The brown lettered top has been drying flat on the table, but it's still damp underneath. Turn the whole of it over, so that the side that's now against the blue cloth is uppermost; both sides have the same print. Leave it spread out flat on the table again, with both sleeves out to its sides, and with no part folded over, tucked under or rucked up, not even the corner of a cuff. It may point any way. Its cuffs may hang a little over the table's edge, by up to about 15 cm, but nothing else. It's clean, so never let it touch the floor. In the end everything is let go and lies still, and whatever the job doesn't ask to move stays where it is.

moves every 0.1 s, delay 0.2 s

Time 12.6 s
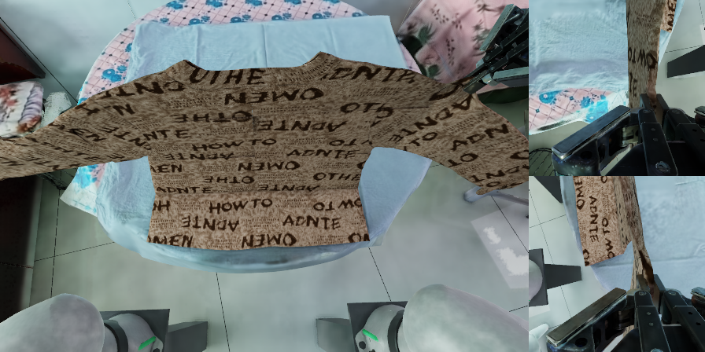C564 R577580326464593499507504600010e561518214 L380600315534594499505498400009e426516220

R492510535504500505491 L493516538502497501491
R492511537504500505491 L493517539502497501491
R492511540504500505491 L493518541502497501491
R492513545504500504491 L493521546502497501491
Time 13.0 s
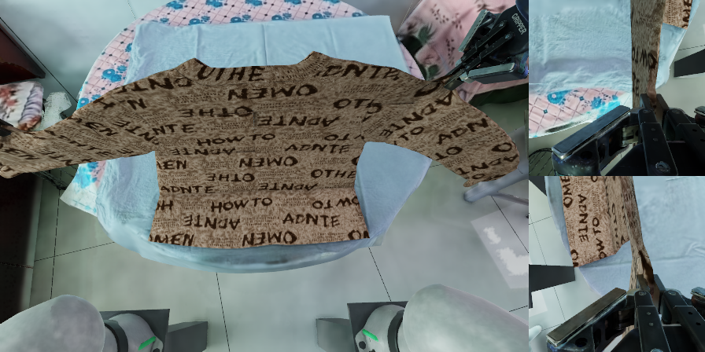C564 R577588335464593500508503600010e564517221 L380607324533594500505498400009e422515226

R492508538504500504491 L493516538502498500491
R493509539503500505491 L493518539502498500491
R493510541503500504491 L493519541502497500491
R493513545503500504491 L494522546503497500491
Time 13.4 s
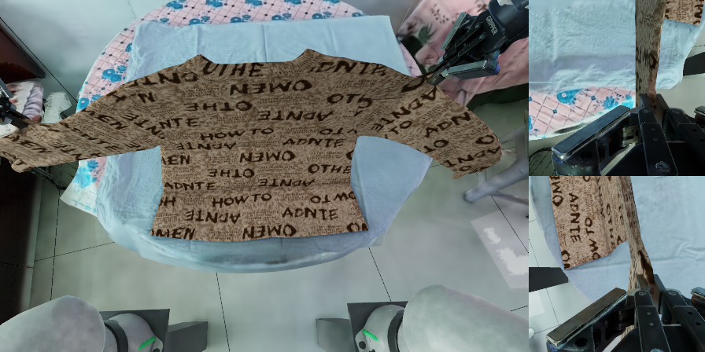C564 R577594343464593501508502600010e567516228 L380613332532595500506498400009e418515233

R494509537503500504491 L494517538502497500491
R494511538503500504491 L494519538502497500491
R495513539503501503491 L495520540502497500491
R495516543503501502491 L495523543503496500491
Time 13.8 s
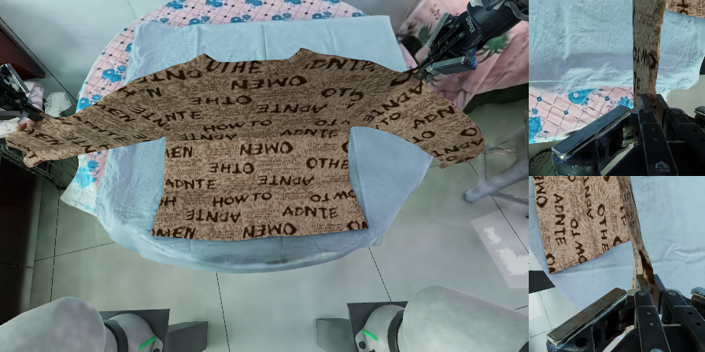C564 R576601354463593501509502600010e572515239 L379620342532595500507498400009e413517243

R495511535502501502491 L495518536502497500491
R496513536 L495520536502496500491
R496516537501500501491 L496521537502496500491
R497520541502501500491 L496524541502496500491
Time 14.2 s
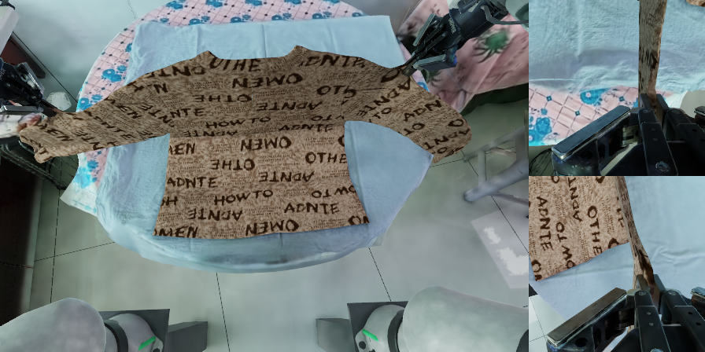C564 R575608363462592503511501599010e576517247 L379627351531595501509498400009e408519251

R497515534 L496519534502497500491
R497516536501501499491 L496520535502497500491
R497516538 L496520537502497500491
R497518542501502499491 L496522540502496500491
